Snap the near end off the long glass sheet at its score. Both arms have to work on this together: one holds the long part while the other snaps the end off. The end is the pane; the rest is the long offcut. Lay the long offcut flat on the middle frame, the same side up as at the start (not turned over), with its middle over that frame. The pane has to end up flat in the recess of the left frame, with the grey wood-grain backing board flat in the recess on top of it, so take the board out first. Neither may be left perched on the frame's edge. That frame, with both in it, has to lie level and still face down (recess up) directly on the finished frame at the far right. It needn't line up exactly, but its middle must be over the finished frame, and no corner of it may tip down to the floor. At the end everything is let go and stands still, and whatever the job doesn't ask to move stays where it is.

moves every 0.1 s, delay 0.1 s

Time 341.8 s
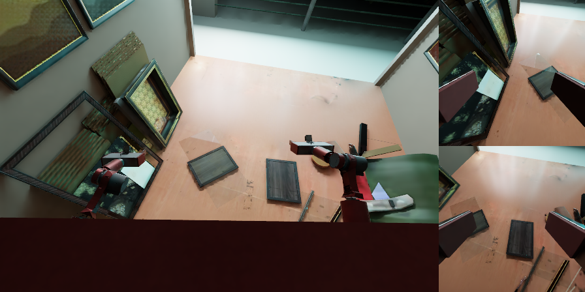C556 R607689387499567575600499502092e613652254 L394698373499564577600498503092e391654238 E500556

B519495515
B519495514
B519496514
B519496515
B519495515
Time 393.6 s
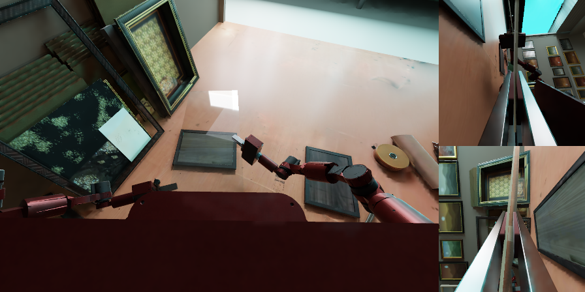C556 R516685389429500570499600500006e602623302 L453686322596498528500400492002e342621279 E500556

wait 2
L497494501499501500499e495495502
L490482503498501500499e485485502
L481466505497501498499e474473502
L471452504496501497499e465462500
L467440501495502498499e458452495
L467432497494502498499e456445490
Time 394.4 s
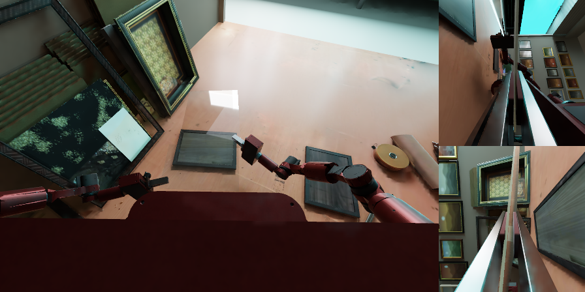C556 R516685389429500570499600500006e602623302 L444668323597496526496400499002e331609279 E500556

L469429491493501497499e459443484
L472430486493501497499e464444479
L477435483494501497499e470449476
L483445482494500497499e477457476
L489459485495500498499e484468480
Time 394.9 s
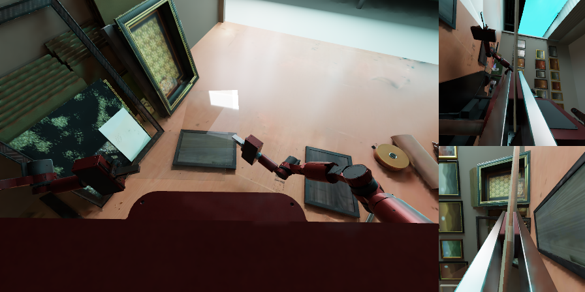C556 R516685389429500570499600500006e602623302 L431632316597493524490401514002e312582271 E500556

L494475491e491481487
L497491497e497493495
hold
hold
hold
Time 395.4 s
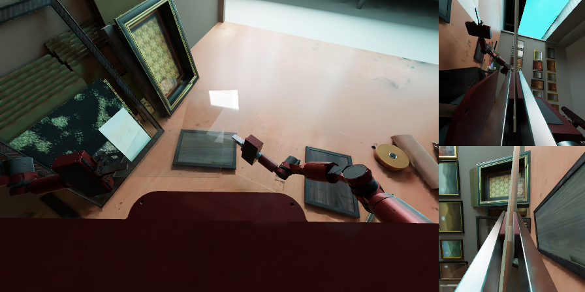C556 R516685389429500570499600500006e602623302 L428623313597493524489402517002e308573265 E500556

hold
L500502497e500501499
L499508487e499503495
L497515473501499501499e498504490
L495520460502499502499e497504486
L494522451502499502499e496505482
L494522443502499502499e496505480
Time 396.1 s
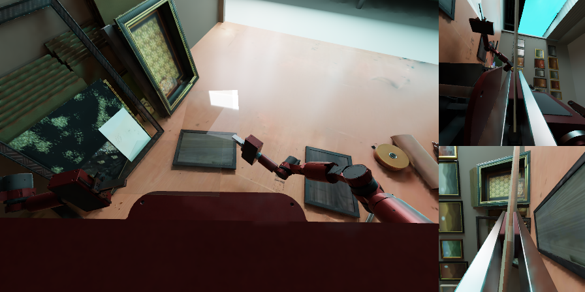C556 R516685389429500570499600500006e602623302 L426630299597494525491401512002e307575260 E500556

L493519438502499502499e496502479
L493513435502499503499e495499478
L493507436502499503499e495496479
L493503439502498503499e496496481
L494498444502498503499e497495484
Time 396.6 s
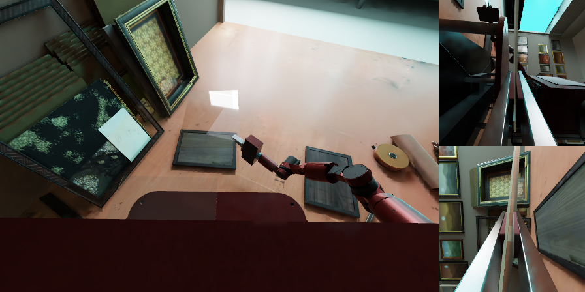C556 R516685389429500570499600500006e602623302 L423637269596497526495400506002e305576250 E500556

L495495452502499503499e497493487
L496493462501499502499e498494490
L497494472500499502499e499495493
L498496484e499497496
L499498494e500499498
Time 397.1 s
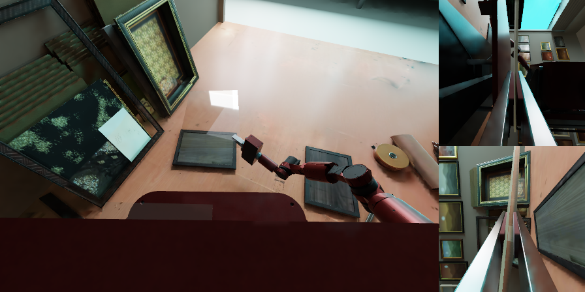C556 R516685389429500570499600500006e603623302 L420635245596500528500400501002e303573244 E500556

hold
hold
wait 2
R502500499e502499500
R508501498500501498496e510497501
R517501495500501497496e519495502
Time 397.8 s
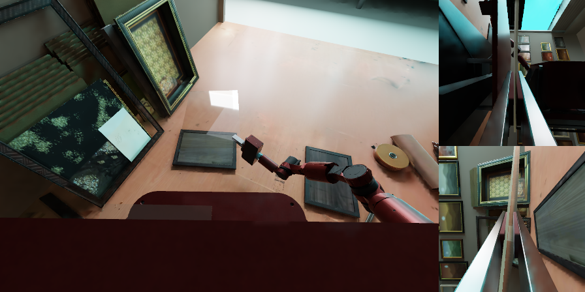C556 R517685389429500570500600500006e604622302 L420634244596501529500400502002e303573243 E500556

R525501493500502497496e527492502
R531500491500503496496e533490501
R535497489500503496496e540487500
R538493486500503495495e544484498
R539488483499503495495e548481496
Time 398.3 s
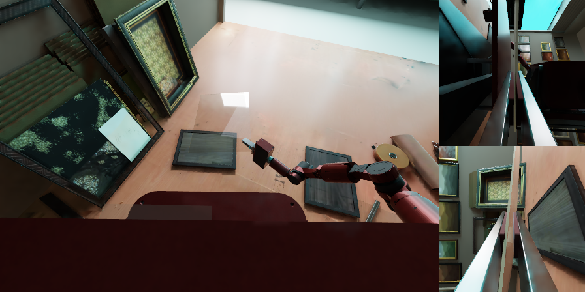C556 R530685384432504573507600500006e618618303 L420634244596501529500400502002e303573243 E500556

R540483481499503496495e549479493
R538478479500504496495e548478489
R536474479500504496495e546478486
R532470479500503497495e544477485
R529468479501503497495e539478483
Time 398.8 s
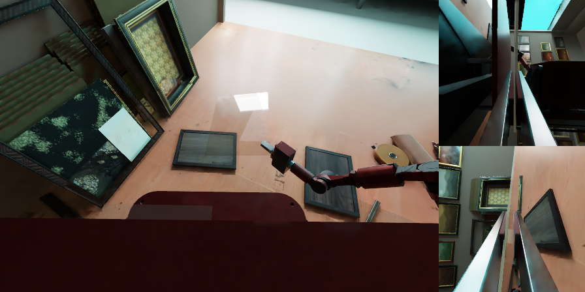C556 R551674372438511577516599499007e646606297 L420634244596501529500400502002e303573243 E500556

R524468480501503498495e535479483
R519470482501502498495e529482483
R515474485e524485485
R511480489500501500495e517488489
R506488494e509493494
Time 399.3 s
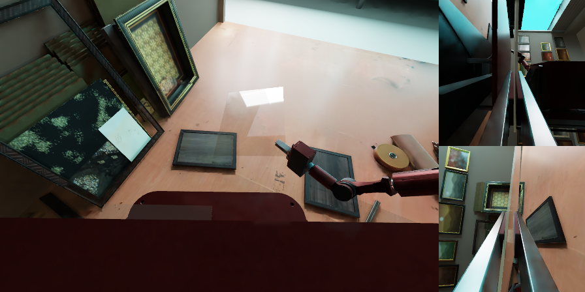C556 R562658362441512580519598500007e662597289 L420634244596501529500400502002e303573243 E500556

R502495497e503498498
hold
hold
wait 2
R506504499500502500495e501503497
R523516496499506502495e504509488
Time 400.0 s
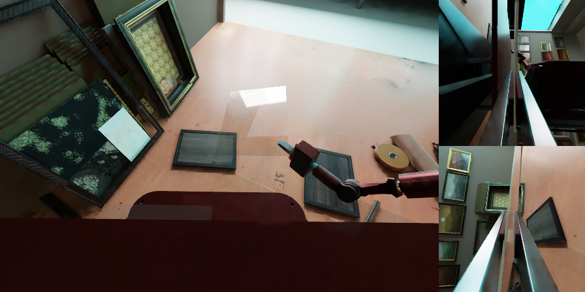C556 R563657361442511580519598500007e664596286 L420634244596501529500400502002e303573243 E500556

R544532490497510504495e508516476
R564545479496513505495e512520465
R580552466496515505495e514520456
R588553451497514504495e515518449
R591547436498513503495e516513445
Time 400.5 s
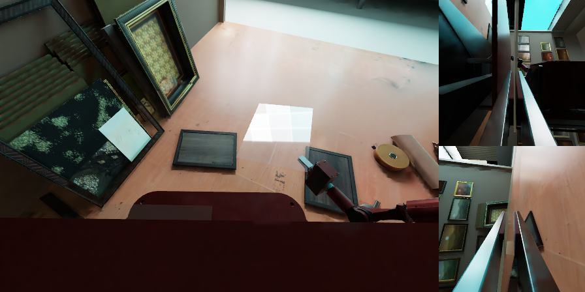C556 R594677349460511591509599492007e669604270 L420634244596501529500400502002e303573243 E500556

R589538425498511502494e515507445
R581527421498507501494e514500448
R569516424498504501494e513495454
R555507433e510493463
R540501448e507493473
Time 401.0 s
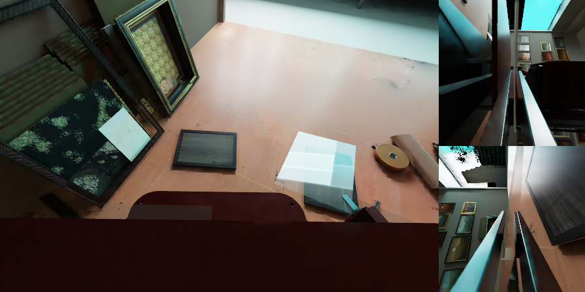C556 R637692310473513596504599488008e676607244 L420634244596501529500400502002e303573243 E500556

R523500469499500500493e505494484
R508500489e502497494
R501499498
hold
hold
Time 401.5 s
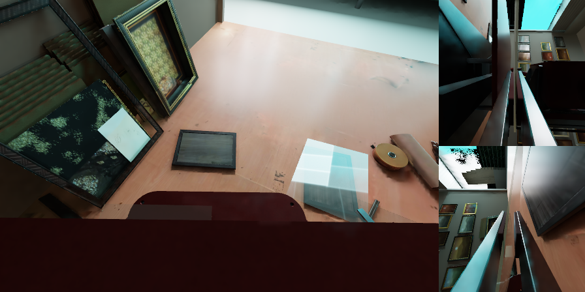C556 R645692299473513596504599487008e677606237 L420634244596501529500400502002e303573243 E500556

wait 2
R501506500499500500494 L500502500
R500512501498500500494 L500505500
R499514501497500500494 L500505500
R499514501 L500505500501499500499
R499509501498500500500 L500504500
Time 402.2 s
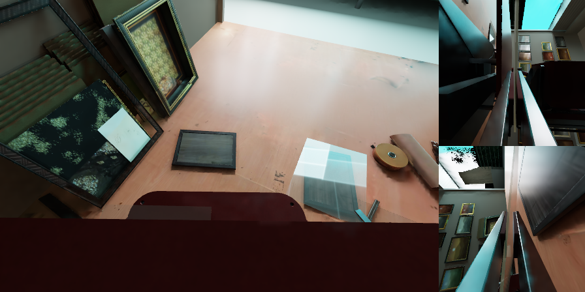C556 R645697299473516595504599485005e676608238 L419636244596501529501400501002e303574243 E500556

R499509501 L500504500
R500513501498500500500 L500505500
R500514500497500499500 L500505500
R500514501 L500505500
R499509501 L500504500
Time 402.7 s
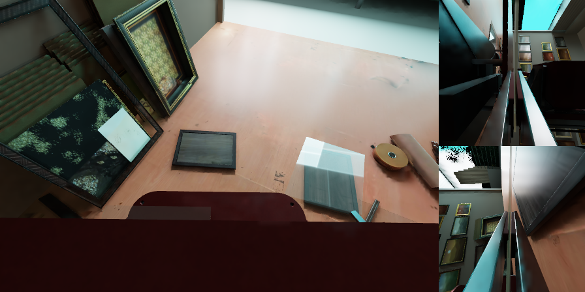C556 R645703300473519594505598482002e675610239 L419639244595501530501400501002e304576243 E500556

R499506500494500499528 L500500500500500501517
R500505499489500498528 L500496500500500500517
R502504500487501497540 L500498501500500500528
R501504501485500496533 L500500501500500500524
R501506502483500496538 L500500500499500499528
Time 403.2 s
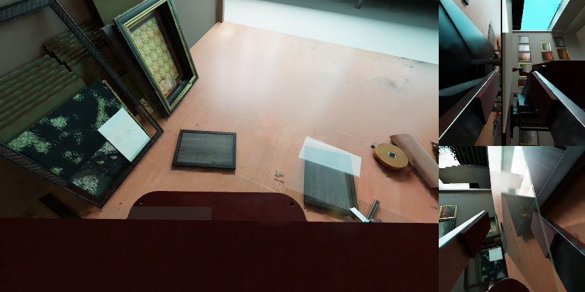C556 R644707300475536590509593465058e678604240 L420639244595500530500400500040e304577243 E500556

R501507504483501496530 L500500500499500499524
R500506502488500496505 L494500498500500500517
R500505499494499496500 L488500496500500500513
R500505498495498496500 L487499496
R499506497494498496500 L487499496
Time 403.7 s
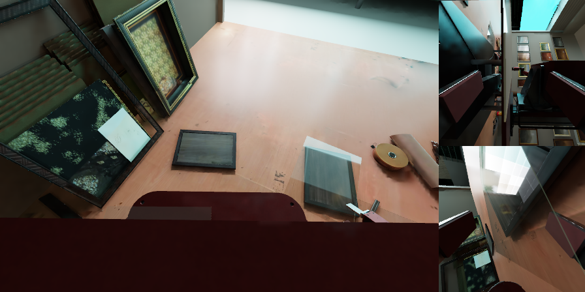C556 R644710300477556580517583447093e683593241 L418638244595499530499400500079e304576243 E500556

R500505497494499496500 L487500496
R499503498496500498500 L491500497
R499501498499498498500 L491499497500500500513
R498502497499496496500 L489499496500500500513
R498501498499497496500 L487500495
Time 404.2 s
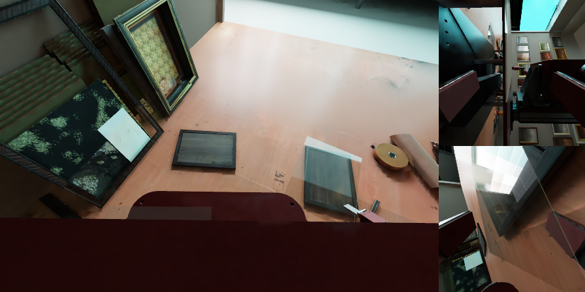C556 R644712299479563575526577443093e684591240 L411638242595499530499400499090e303573243 E500556

R497501498499497496500 L487500495
R497501497499497495500 L487499496
R499501498499498498500 L491499497
R497501497499495494500 L497500499
R494501495499491489500
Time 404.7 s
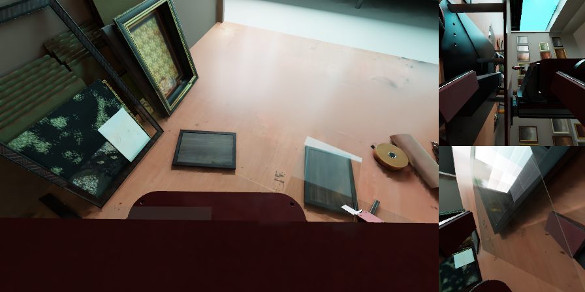C556 R642712298479565573538574444093e685590240 L405638241595499530499400499091e303570242 E500556

R494502492499491489500
R496503490500490489500
R496503490500490490500
R495503490500490489500
R499502488500495494500
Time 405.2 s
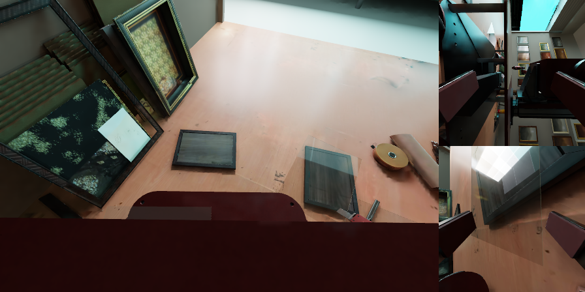C556 R640713296480568570561565455093e685589240 L405638241595499530499400500091e303570242 E500556

R503501486
R503500486498501500500
R503500486
R503501486
R503501487
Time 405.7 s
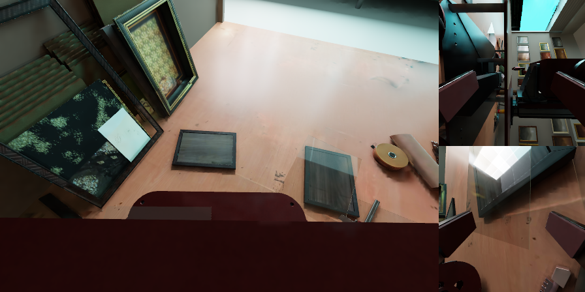C556 R641713289481570569567561457093e686588238 L405638240595499530499400500091e303570242 E500556

R502496491
R502492494
R501492495
R501493495
R501494496
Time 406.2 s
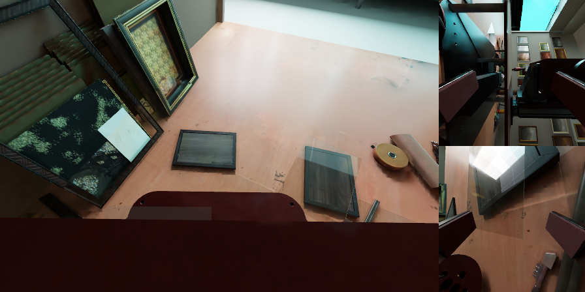C556 R642710285481571568567560456093e687586236 L405638240595499530499400500091e303570242 E500556

R501494496
R501495496
R501496497
R500496498
R500496497
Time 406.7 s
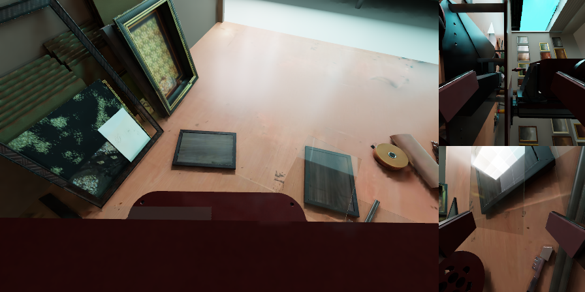C556 R642708283481571568567560456093e688583234 L405638240595499530499400500091e303570242 E500556

R500496497
R501497497
R501498497
R500498498500500501500
R500497498
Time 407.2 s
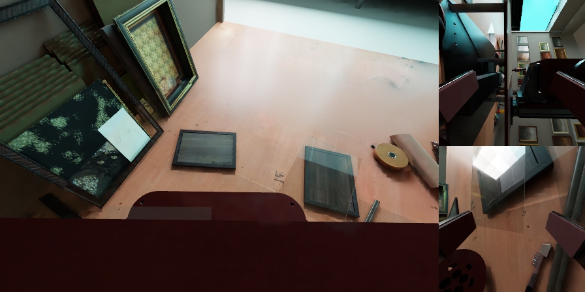C556 R643706282481571568567560456093e688581233 L405638240595499530499400500091e303570242 E500556

R500497498
R500498498
R500498497
R500498497
R501498498
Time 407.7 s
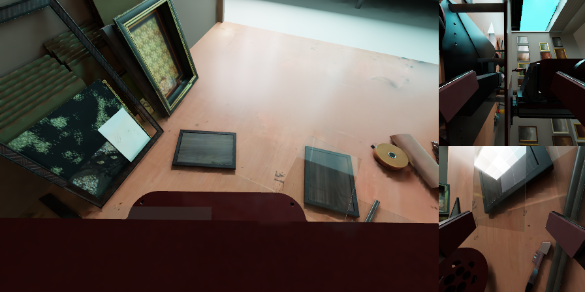C556 R643704282481570568567561457093e688580233 L405638240595499530499400500091e303570242 E500556

R501497498
R500497498
hold
hold
hold
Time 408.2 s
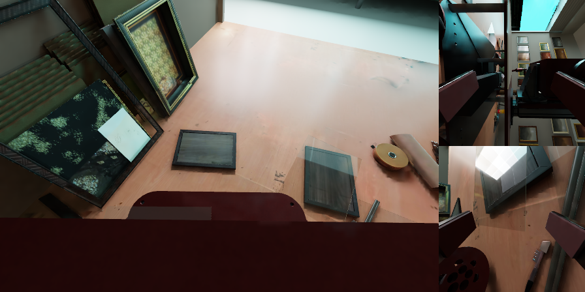C556 R643703281481570569567561457093e689578232 L405638240595499530499400500091e303570242 E500556

hold
L501499501500501500500e500499501
L503496504502504498500e500498502
L506494509505508497500e500499503
L508493512507511497500e500498505
L508493515509514497500e500498507
L506496518511517499500e501497508
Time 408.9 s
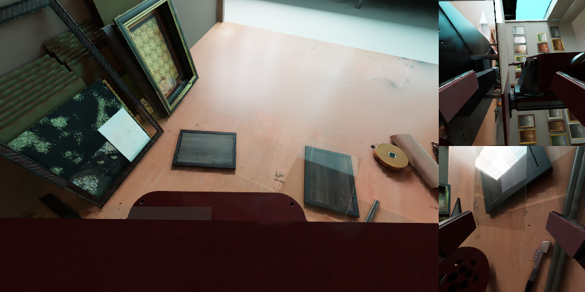C556 R643703281481570569566561457093e689578232 L407636243598494519495400496091e303569244 E500556

L504499521513519502500e501495509
L501502526514519506500e501494510
L498506532515518509500e501493510
L494509539516517513500e501492510
L491509546517514516500e501490510
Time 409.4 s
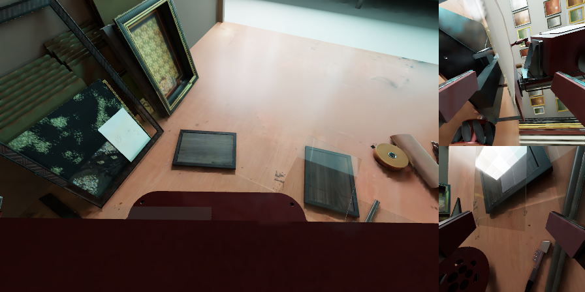C556 R643703281481570569566561456093e689578232 L408638257598504480499404474091e303566249 E500556

L488507552518510517500e501490508
L486504556517507517500e501490507
L485499557516503517500e501490507
L486495554515501515500e500490505
L488492547513500512500e500492504
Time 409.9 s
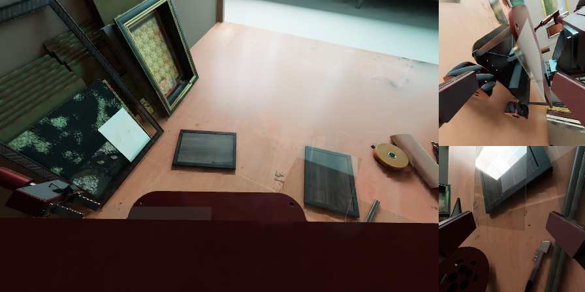C556 R643703281481570569566561456093e689578232 L401641285587542473523419446091e303561253 E500556

L491492536510499509500e500494503
L495494521506499505500e500496501
L498497508e500499501
hold
hold
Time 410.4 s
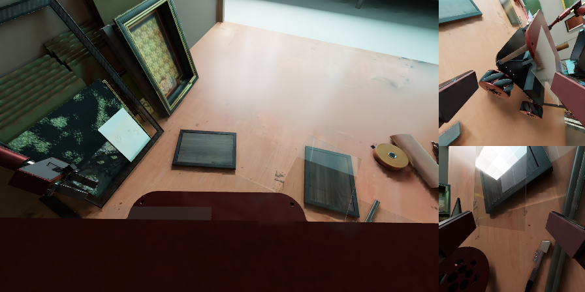C556 R643703281481570569566561456093e689578232 L397638298581555480532429437091e303559255 E500556

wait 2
L501501502e500501502
L504504507499497500500e501503505
L507507515497494500500e502505508
L510512522497491500500e503508513
L514516529496488500500e505510516
L516520535495486499500e507513520
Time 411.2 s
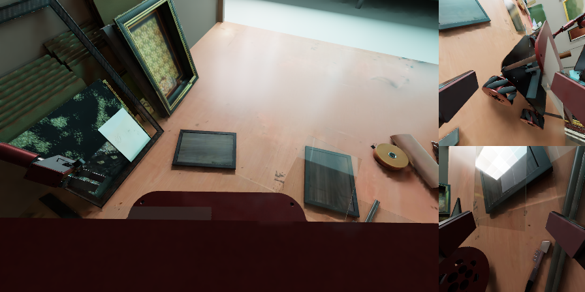C556 R643703281481570569566561456093e689578232 L401642307583554488539427443091e305562259 E500556

L517524539495484499500e508516523
L518528543493482500500e510518525
L519531546492481500500e513520527
L519534548492479499500e515522528
L518538549492478499500e517523528
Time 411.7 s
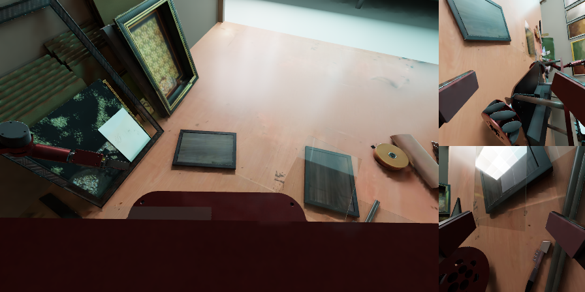C556 R643703281481570569566561456093e689578232 L411657331584554510554421470091e311572272 E500556

L517540548492477499500e520525529
L516541547493476499500e523525528
L515543546493476499500e526526528
L513543543493476499500e528527527
L512542540494475498500e530527525
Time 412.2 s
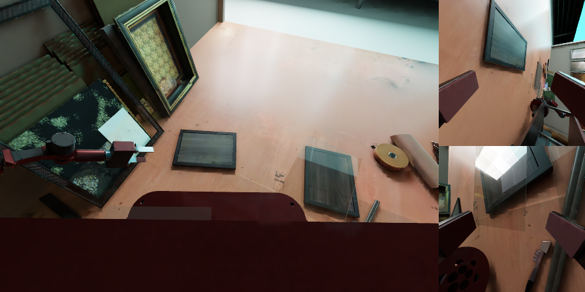C556 R643703281481570569566561456093e689578232 L418677355575555537558419505091e321584286 E500556

L511540537496476498500e532527523
L509537533496476498500e534526521
L508533529498477497500e535525519
L508528526500479497500e535524517
L508523522501480497500e536523514
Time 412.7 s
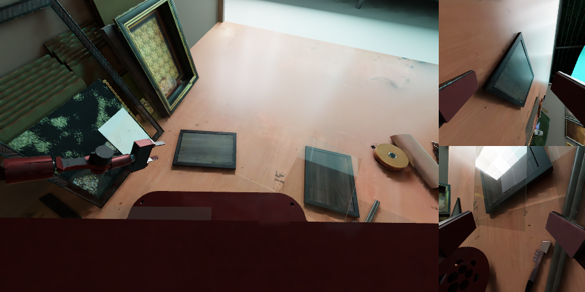C556 R643703281481570569566561456093e689578232 L423700377550556566541418539091e341600298 E500556

L507519519502480496500e535521512
L507515516503482497500e535519510
L507510512504484496500e533517508
L507506510505486496500e530515506
L507503507505488497500e528513505
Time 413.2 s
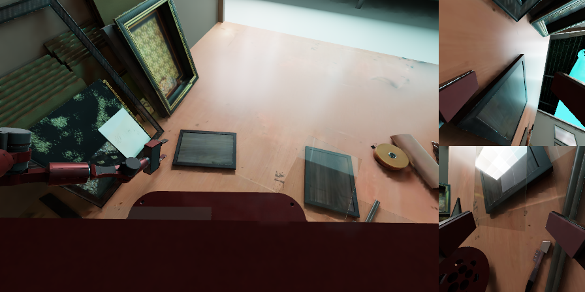C556 R643703281481570569566561456093e689578232 L425708387529550581521414546091e357610304 E500556

L506500505504489496500e524510504
L505499504504491497500e521508502
L505499503504493498500e517507501
L504498501503495498500e512505501
L502499500501497498500e506502501
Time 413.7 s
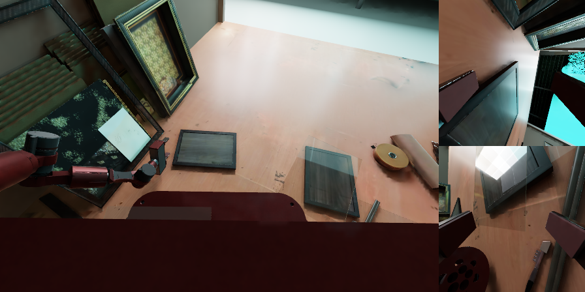C556 R643703281481570569566561456093e689578232 L428708390515541590507409541091e370615305 E500556

Le502500500
hold
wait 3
R494501503501499501500e499504502
R478505513501495503500e497511508
R455509525501490505500e494519516
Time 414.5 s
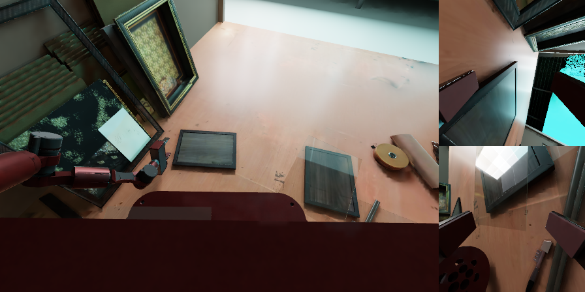C556 R642703281480570569566561457093e689579232 L428708390514541590505409540091e371616306 E500556

R435509537502485507500e491526524
R421507546502480507500e487530533
R411502552503477505500e482531542
R404495556505474503500e477531550
R403489558507472501500e472527557
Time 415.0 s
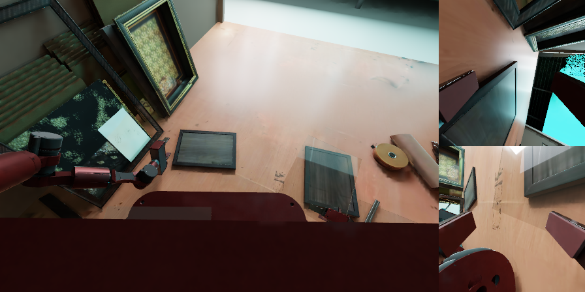C556 R601707305449564558570570484093e681594250 L428708390514541590505409540091e371616306 E500556

R408483559509472497500e467520563
R415478559511472492500e463511566
R422473560513474489500e459503566
R431468560515477487500e457495563
R441465558515481486500e458488557
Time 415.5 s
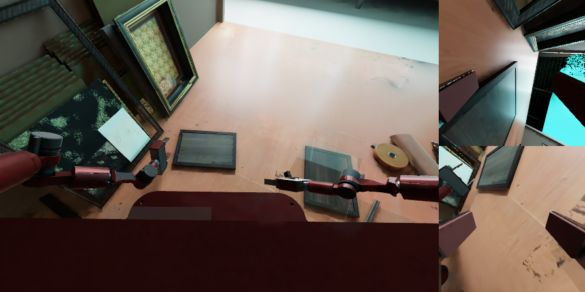C556 R560699333433563539574561529093e665601281 L428708390514541590505409540091e371616306 E500556

R451464554515485486500e459482552
R460463550516487487500e463479543
R469466541513491489500e470481533
R478473529509495492500e477485523
R487483517505497495500e486490513
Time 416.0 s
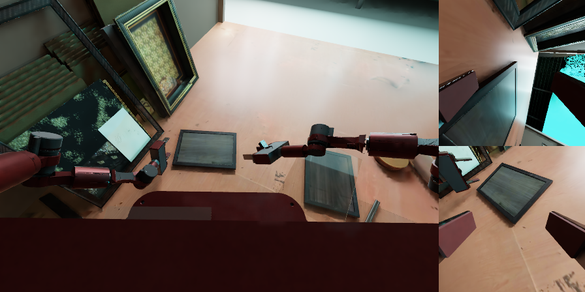C556 R535679363440569540573527563093e645593306 L428708390514541590505409540091e371616306 E500556

R495494507502499498500e495496505
hold
hold
hold
hold
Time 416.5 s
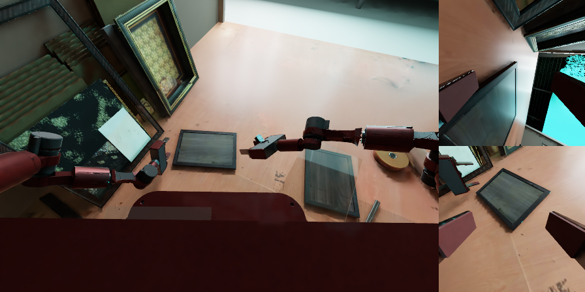C556 R532676366441570541573523565093e640591310 L428708390514541590505409540091e371616306 E500556

R499505501499501499500e496501502
R497520505496504497500e484505507
R494538509493509494500e468511512
R492551511491513491500e453516514
R488556511491516489500e441519514
R486555511492519488500e431520511
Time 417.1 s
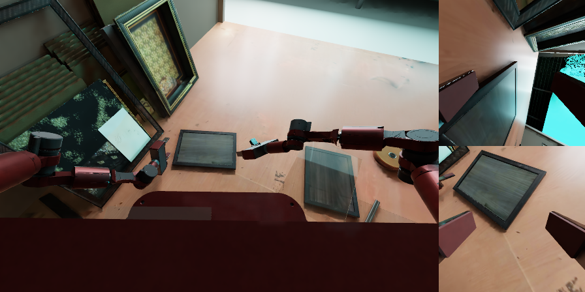C556 R532691371454578541583522552093e629595314 L428708390514541590505409540091e371616306 E500556

R483548510494520488500e426519505
R481538508497521489500e425517499
R479526505500521491500e427514493
R479514503502519492500e434511489
R481505502503517494500e444507487
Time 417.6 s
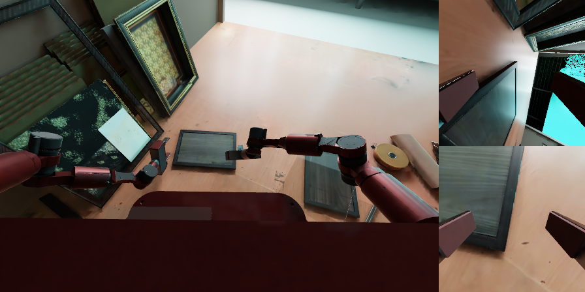C556 R523715377492589546600505507093e588605316 L428708390514541590505409540091e371616305 E500556

R484500501504513497500e458504488
R489499500503507498500e476502493
R495499499e491500497
hold
hold
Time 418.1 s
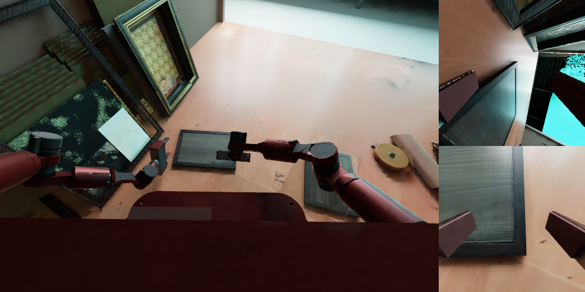C556 R517716377504587550600500491093e571607311 L428708390514541590505409540091e371616305 E500556

hold
hold
R503503500500499500481
R505506500500499500481
R506508500500499500476
R505508500500499501479
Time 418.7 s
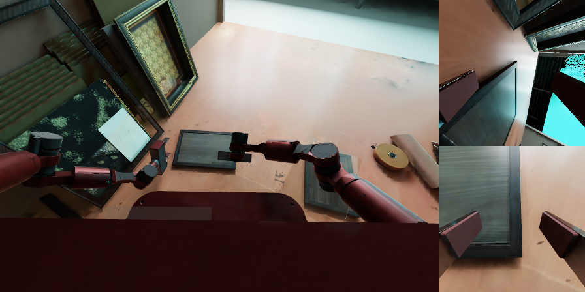C556 R519717377505587550600500491076e572608311 L428708390514541590505409540091e371616305 E500556

R505507500500499500475
R506507500500499500479e506510494
R503506499500499500492e505510494
R501506499499500500495
R499505500500500500495
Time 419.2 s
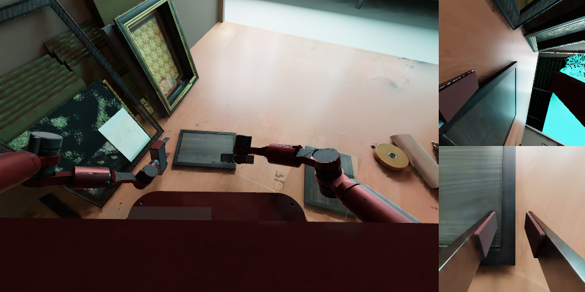C556 R522721377504587550600499494036e574612309 L428708390514541590505409540091e371616305 E500556

R499505499
R500503499500500500467
R500500500500500500468
R501499500499500500482
R500498500500500500482
